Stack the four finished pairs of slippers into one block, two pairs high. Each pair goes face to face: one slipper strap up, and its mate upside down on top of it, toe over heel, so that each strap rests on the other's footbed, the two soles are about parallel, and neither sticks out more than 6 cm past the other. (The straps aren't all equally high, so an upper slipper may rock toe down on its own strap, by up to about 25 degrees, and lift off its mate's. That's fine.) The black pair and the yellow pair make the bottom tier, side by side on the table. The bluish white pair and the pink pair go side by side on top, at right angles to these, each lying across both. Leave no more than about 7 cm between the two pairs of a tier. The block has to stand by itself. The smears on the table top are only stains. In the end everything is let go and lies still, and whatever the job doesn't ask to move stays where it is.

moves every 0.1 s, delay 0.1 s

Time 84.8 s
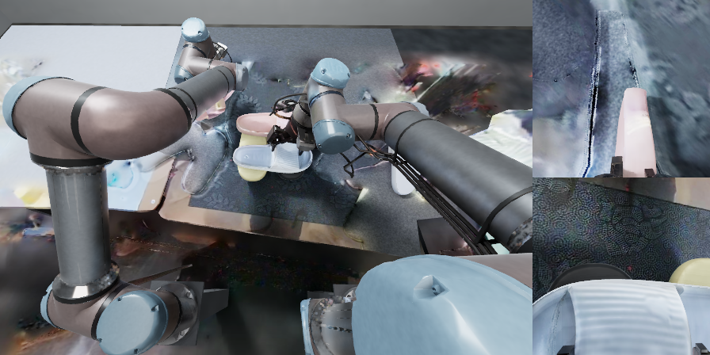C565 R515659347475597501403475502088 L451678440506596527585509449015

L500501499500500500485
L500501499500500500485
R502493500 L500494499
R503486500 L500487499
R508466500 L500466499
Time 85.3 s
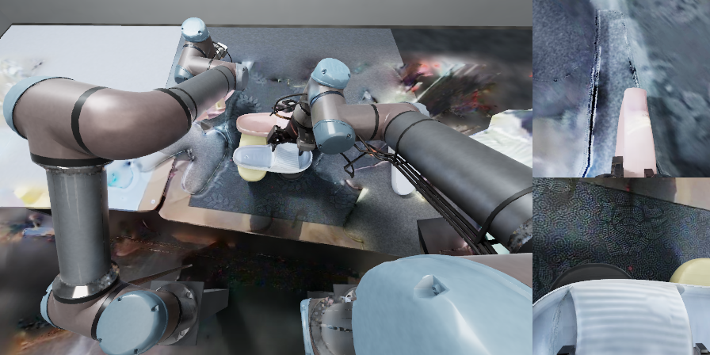C565 R516659347475597500403475502088 L451678440505596527585509449015

R513447501 L500445499
R511452501495521500500 L500449500501519505490
R509463501490541500500 L500461500502539511490
R505477500485561500500 L500475500504557516490
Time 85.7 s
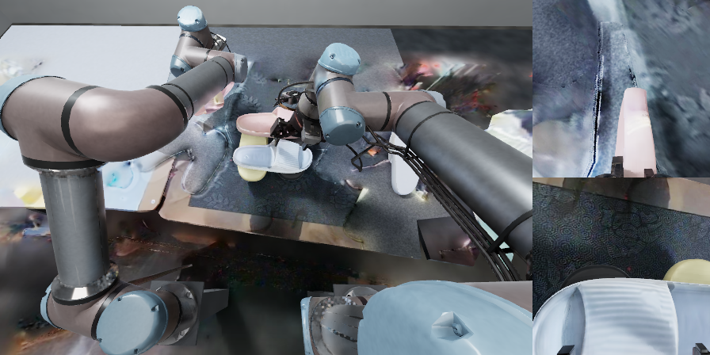C565 R518650347475597500403475507088 L451669440505596526583510445015

R503488501481574500500 L500486500504570519490
R501493501480580500500 L500492500504556515490
R500496501479584500500 L500494500503540511490
R500497501484564500500 L500496500502523506490
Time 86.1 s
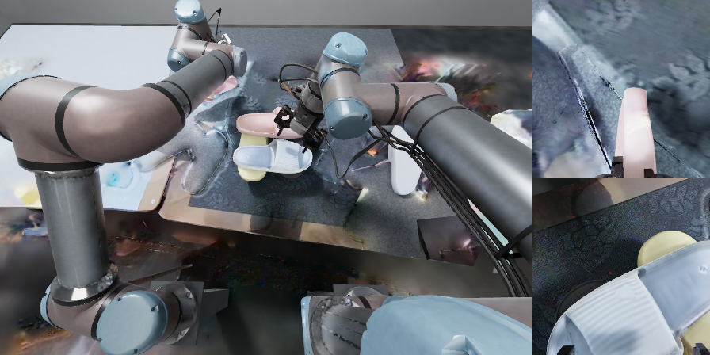C565 R519646347476597500423480560088 L451665440505596526545521413015

R500498501489544500500 L500496500501512503490
R500498501494526500500 L500497500501505501490
R500498501497513500500 L500497500
R500498501499506500500 L500497500
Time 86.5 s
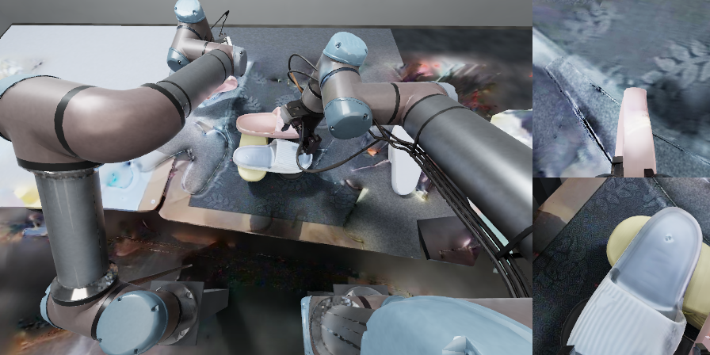C565 R519646347476597500456489589088 L451665440505596527532524408015

R500498501500503500500 L500497500
L500498499
L500498499
hold
